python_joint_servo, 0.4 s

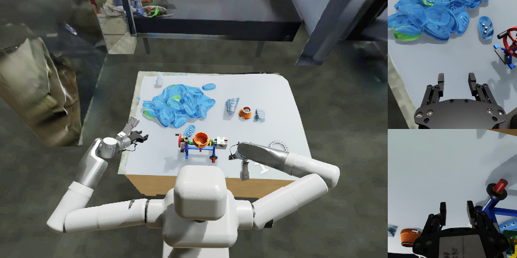R joints 120 59 -134 -124 -33 -32 51, 357 -215 126, 25 3 -97, -22 98 -2, 32. L joints -127 100 128 -118 -75 41 -15, 437 317 236, 67 -38 -64, -50 -87 0, 39. Camera -122 19 1243, 51 1 -86, 3 -100 1
right.servo_j([2.096, 1.038, -2.331, -2.166, -0.580, -0.567, 0.894])
right.gripper.move(0.032)
left.servo_j([-2.219, 1.738, 2.230, -2.053, -1.314, 0.714, -0.267])
left.gripper.move(0.039)

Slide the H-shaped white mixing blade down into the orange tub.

right.servo_j([2.002, 1.188, -2.248, -2.074, -0.722, -0.839, 0.819])
left.gripper.move(0.040)
